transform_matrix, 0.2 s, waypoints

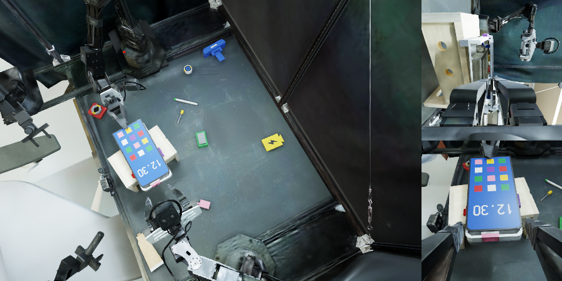R -127 -161 282, -9 93 -36, 100 9 -3, 59. L -157 116 175, 12 -99 -8, 2 -8 100, 4. Camera -40 -298 1037, 13 27 -95, 90 -44 0
right matrix: -0.005 0.996 -0.094 -0.127 0.360 0.090 0.929 -0.161 0.933 -0.029 -0.358 0.282; gripper: 0.059
left matrix: 0.993 0.017 0.119 -0.157 0.120 -0.079 -0.990 0.116 -0.007 0.997 -0.081 0.175; gripper: 0.004

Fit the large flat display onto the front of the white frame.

right matrix: -0.037 0.997 -0.072 -0.126 0.381 0.081 0.921 -0.158 0.924 0.006 -0.383 0.271
left matrix: 0.994 0.013 0.111 -0.158 0.112 -0.068 -0.991 0.118 -0.006 0.998 -0.069 0.173; gripper: 0.000
